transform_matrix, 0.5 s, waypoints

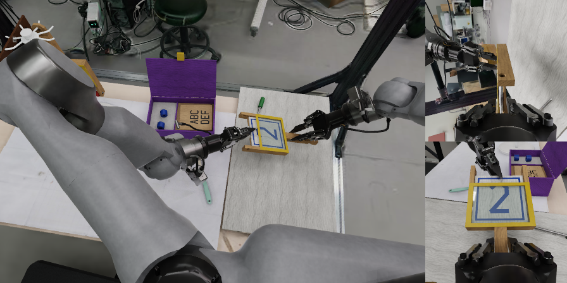R 465 -9 96, -15 74 -65, 98 19 0, 22. L 441 119 139, 58 -76 -29, -6 32 -95, 17. Camera 6 173 872, 46 7 -88, 15 -99 0
right matrix: -0.126 0.981 -0.147 0.465 0.640 0.194 0.743 -0.009 0.758 0.000 -0.653 0.096; gripper: 0.022
left matrix: -0.813 -0.060 0.580 0.441 -0.566 0.315 -0.761 0.119 -0.137 -0.947 -0.290 0.139; gripper: 0.017

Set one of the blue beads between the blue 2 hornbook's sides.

right matrix: -0.126 0.981 -0.146 0.465 0.640 0.193 0.744 -0.009 0.758 0.001 -0.652 0.096; gripper: 0.000
left matrix: -0.813 -0.060 0.580 0.430 -0.566 0.316 -0.761 0.146 -0.137 -0.947 -0.291 0.147; gripper: 0.020
